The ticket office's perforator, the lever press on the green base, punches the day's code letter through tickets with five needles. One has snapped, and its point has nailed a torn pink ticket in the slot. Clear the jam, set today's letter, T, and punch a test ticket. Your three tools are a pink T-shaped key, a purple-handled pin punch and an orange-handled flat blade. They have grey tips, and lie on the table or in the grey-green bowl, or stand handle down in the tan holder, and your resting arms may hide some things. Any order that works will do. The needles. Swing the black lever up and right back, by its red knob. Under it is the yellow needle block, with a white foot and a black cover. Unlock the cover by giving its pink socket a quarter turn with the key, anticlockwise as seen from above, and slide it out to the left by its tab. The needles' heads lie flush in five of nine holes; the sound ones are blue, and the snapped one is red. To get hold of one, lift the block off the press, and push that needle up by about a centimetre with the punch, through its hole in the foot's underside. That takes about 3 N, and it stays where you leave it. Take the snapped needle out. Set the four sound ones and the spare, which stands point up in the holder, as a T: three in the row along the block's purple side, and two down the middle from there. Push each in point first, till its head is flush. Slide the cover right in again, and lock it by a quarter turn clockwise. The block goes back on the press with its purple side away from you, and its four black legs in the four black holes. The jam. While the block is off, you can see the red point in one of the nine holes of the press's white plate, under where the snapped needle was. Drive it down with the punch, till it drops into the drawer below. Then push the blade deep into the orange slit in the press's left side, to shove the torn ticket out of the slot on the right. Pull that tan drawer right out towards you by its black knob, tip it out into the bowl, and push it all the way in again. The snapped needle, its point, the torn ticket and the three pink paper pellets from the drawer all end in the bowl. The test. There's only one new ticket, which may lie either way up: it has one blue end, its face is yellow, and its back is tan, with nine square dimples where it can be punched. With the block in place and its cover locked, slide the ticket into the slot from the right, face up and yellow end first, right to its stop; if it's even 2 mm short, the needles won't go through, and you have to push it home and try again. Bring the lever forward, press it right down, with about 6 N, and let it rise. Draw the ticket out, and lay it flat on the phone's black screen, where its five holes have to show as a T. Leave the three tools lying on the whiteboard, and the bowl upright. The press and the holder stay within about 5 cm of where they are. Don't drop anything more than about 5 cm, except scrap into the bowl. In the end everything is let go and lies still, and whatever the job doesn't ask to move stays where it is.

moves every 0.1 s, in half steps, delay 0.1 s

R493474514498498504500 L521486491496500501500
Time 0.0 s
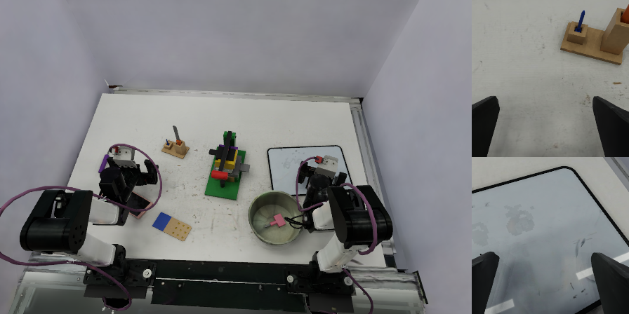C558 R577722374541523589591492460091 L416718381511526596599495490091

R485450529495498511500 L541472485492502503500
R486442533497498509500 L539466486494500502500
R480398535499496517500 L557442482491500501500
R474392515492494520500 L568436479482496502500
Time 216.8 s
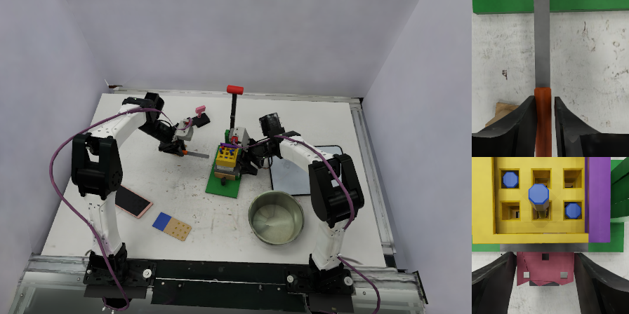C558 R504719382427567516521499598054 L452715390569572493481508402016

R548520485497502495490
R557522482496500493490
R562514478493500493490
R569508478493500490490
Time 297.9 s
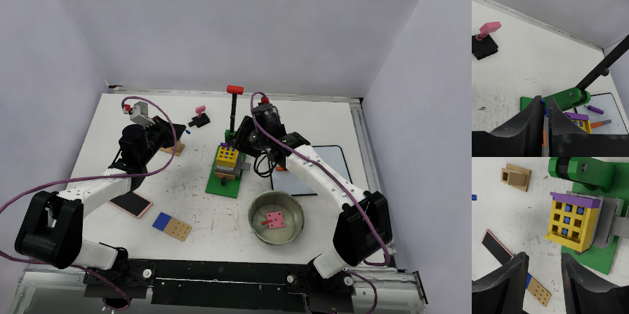C558 R499684377452560563576565496030 L457680394539512591570431480004

R483422478507490569500 L537454459485482441497
R485420477507490569500 L537456461486482442497
R486418476509488568500 L537458461484480443497
R488416474509488568500 L535454463486480442497
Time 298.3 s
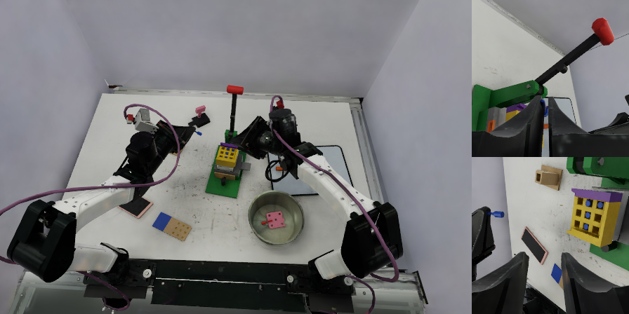C558 R500679376438546564555583494030 L466674387538508592550415487004

R490416473509488568500 L534452464485480441497
R490416473511488564500 L526456466485480445497
R491418472512488559500 L520462472486480449497
R492422474512488552500 L513468480489480457497
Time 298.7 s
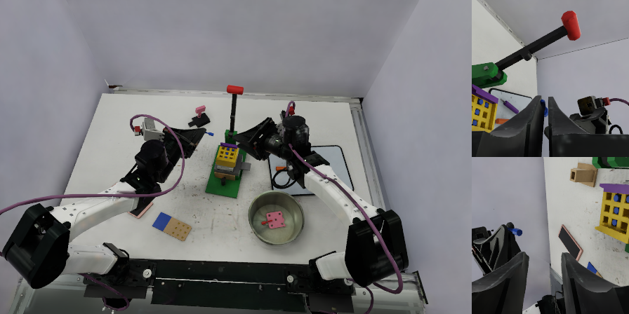C558 R501674375430529565531595492030 L474667381536504593528404494004

R491432475514488539500 L501476490492482469497
R492440474514488532500 L496476493494484476497
R494446473513488527500 L497474495495486477497
R497454473512490526500 L502472492496490479497
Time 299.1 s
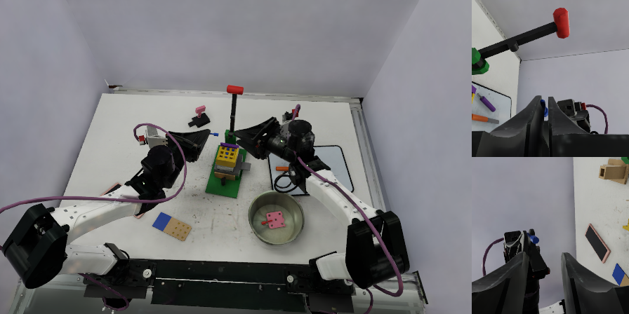C558 R500670375426517565517598493030 L476666379531504595516401499004

R498456475511490524500 L505470489498490479497
R498458475512490521500 L502468492498490479497
R500460474512490521500 L502466492500490481497
R499462472510490519500 L503466493500492481497
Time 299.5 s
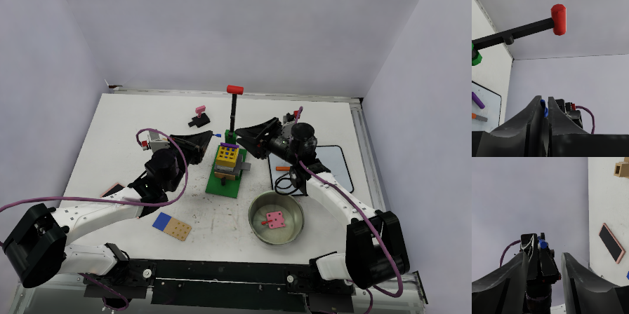C558 R501667375425511565508599493030 L478665377530504595509400502004

R497466473510490515500 L501466497499492484497
R497468473510490512500 L497468499501492487497
R496470476511490510500 L495468503503494491497
R496474476512490507500 L495468503503494493497
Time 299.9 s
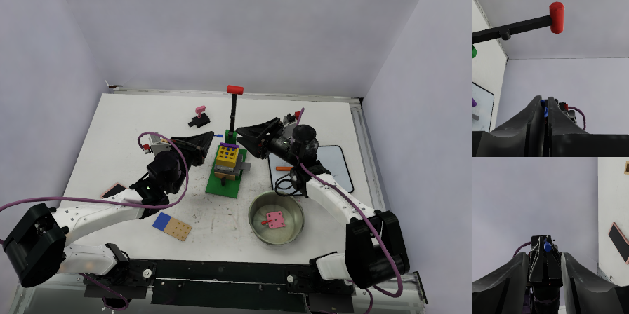C558 R501666374425507565503600493030 L479665376529504596505400503004

R496478476511490505500 L495470503503494493497
R496480476511492505500 L497470502503494493497
R497482478509492503500 L497472502503496493497
R497486485507494503500 L497482499
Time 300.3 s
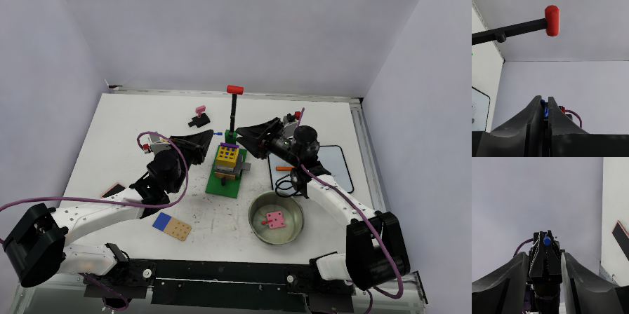C558 R501664372423504564502600496030 L478662376527502596502400502004

R497492492 L497492499
hold
R498504501
R499506503
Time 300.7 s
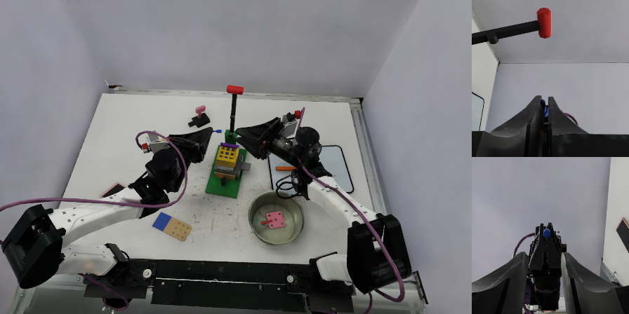C558 R500662371422501562501600499030 L478661376526502596501400502004

R499506503
R499506503
R499506503
R499506503
R499506503
R501506502
R501506502
R481506510
R465508516
R458508520498502497500
R455494520
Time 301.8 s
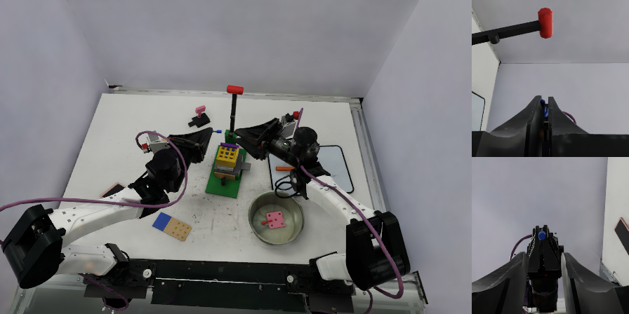C558 R499665372421504562502600496030 L478661376526502596501400502004

R461474521507504500500
R467464522511504502500
R471468521510504501500
R474472519508504502500
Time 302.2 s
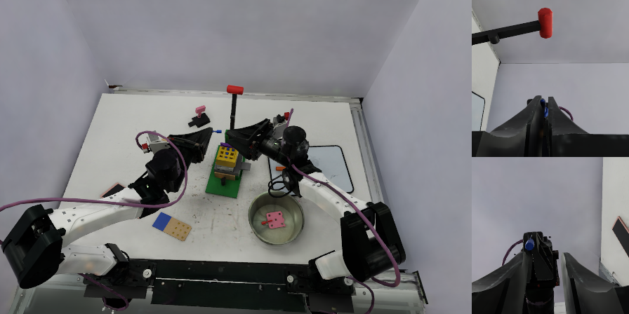C558 R493668374422507562503600493030 L478661376526502596501400502004

R475466516511504502500
R474464515511502502500
R474464515511502502500
R477464515511502502500
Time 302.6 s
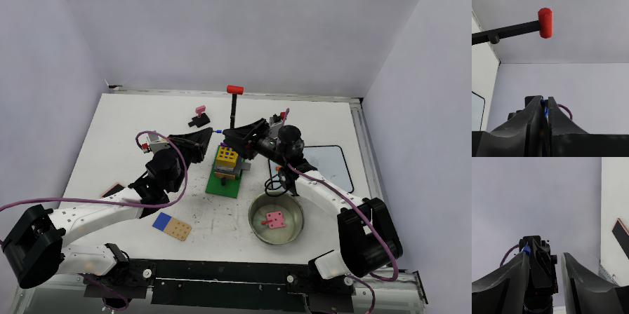C558 R491668374422507562503600493030 L478661376526502596501400502004

R483466514511502502500
R485466510511502502500
R486466507511500502500
R484466505511500502500
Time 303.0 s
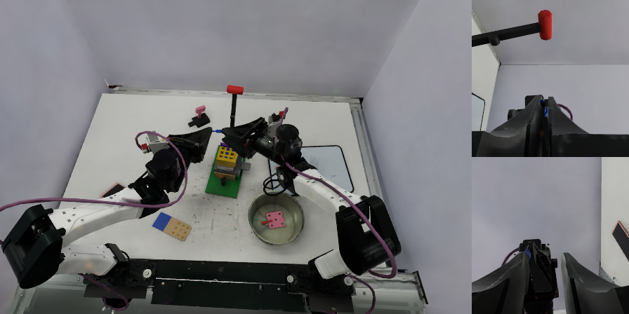C558 R490668375423507563503600493030 L477661376526502597501400502004

R484464505511500502500
R485468503511498502500
R487474499508498502500 L505504497
R491486494506496501500 L507508496498504504497
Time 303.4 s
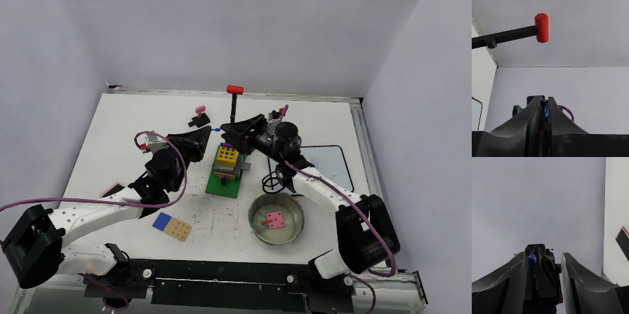C558 R490665378424505565502600495030 L477660377524500597500400500004

R492492491504496499500 L507510496498506504497
R496498493 L503510498
R506504501 L497506502
R511504505 L491506504499494503497
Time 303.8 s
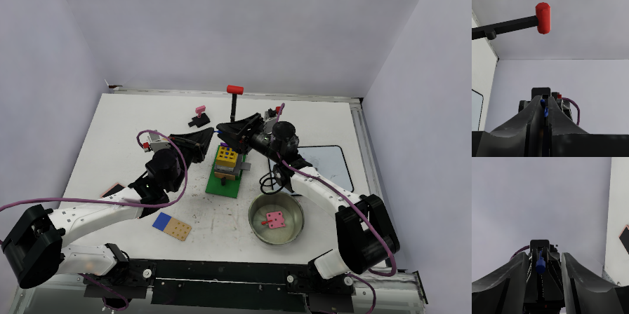C558 R487663376422503563502600498030 L479660376529502596501400501004

R511504505 L491504504499494503497
R508504504 L491504504499494503497
R507504503 L492502503
R507504503 L492502503
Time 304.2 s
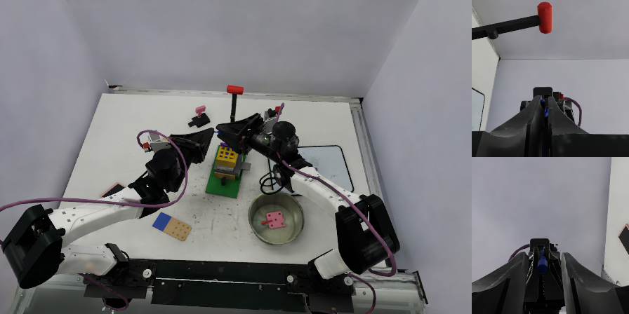C558 R487663376422503562503600498030 L479661376529502596502400502004

R507504503 L494500502
R504504502 L497500502
R503504501
hold
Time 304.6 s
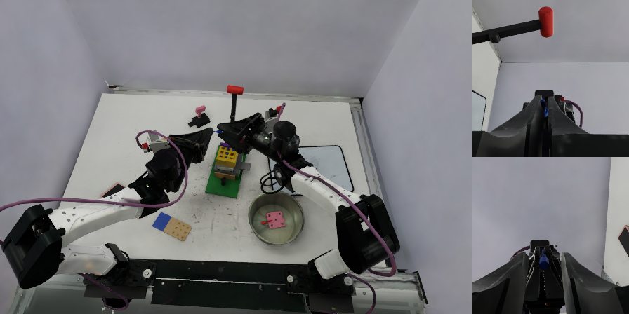C558 R488663376422503563503600498030 L478661376527502596502400502004

hold
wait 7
R502504499498500501469
R502504499498500501469
R502504499498500501480
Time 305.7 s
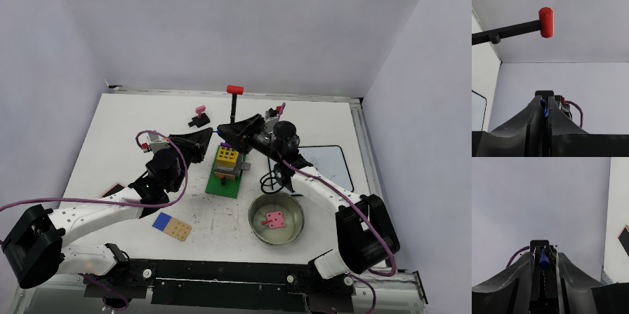C558 R488663376422503563502600498008 L478661376527503596503400502004

R500504500498500501492
R500504500497500499492
R500504500497500499492
R500504500
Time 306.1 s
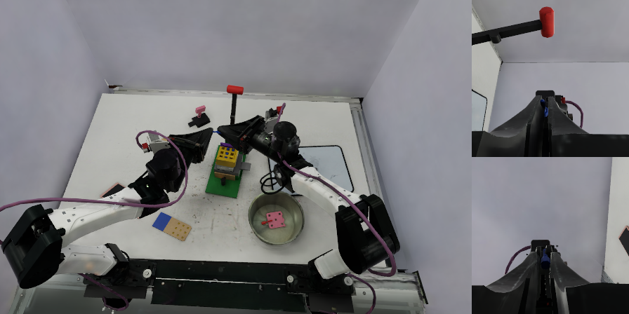C558 R488663376422503563502600498008 L478661376527503596503400502004

R500504500
R500504500
R500504500
R500504500
hold
R500504500
hold
R500504500
R500504500
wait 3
L500498500501500497524
L500498500501500497524
L500498500501500497521
R500494500 L500504500
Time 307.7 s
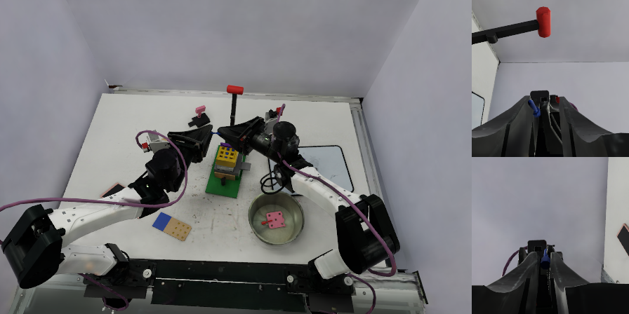C558 R488665376422505563503600495008 L478660376527501596502400501027

R500492500 L500504500
R500492500 L500504500
R500492500 L500504500
R500492500 L486504483
R500492500 L472504465
R500492500 L455504443
R500492500 L447498430
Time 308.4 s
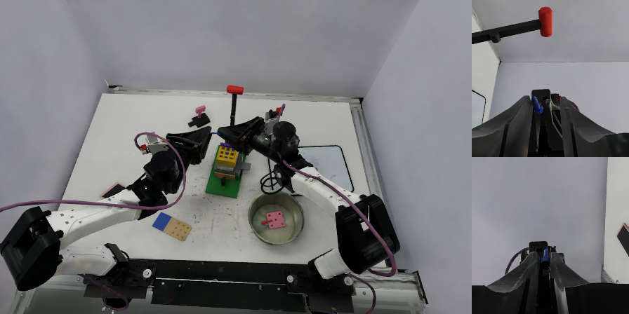C558 R488665376422505563503600495008 L476661373527501596501400501027

R499498503504500492492 L448508460500504512513
R499504506505498482492 L454526499501508523513
R498514511504498466492 L455548537502516539510
R497516517504498455492 L452564555504522550500
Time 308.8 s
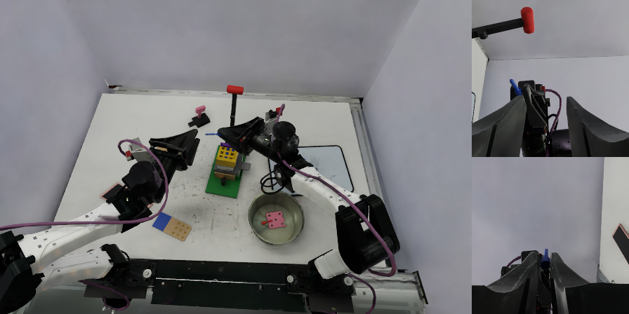C558 R488667376423508563507600496008 L468656368528495596499400495039

R494512520504498447492 L454562554507532555500
R494524520503498443492 L464558547509540557500
R494544520498498439492 L471550543513544556500
R494560520495500434492 L471536540516546554500
